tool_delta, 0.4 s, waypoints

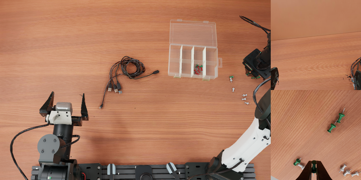R 430 825 324, 0 100 -1, 61 -1 -79, 7. L -224 708 199, 2 9 100, 99 13 -3, 93. Camera 881, -1 96 30, 100 1 0

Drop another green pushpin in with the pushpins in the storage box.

R376416482498499519493 L500500500
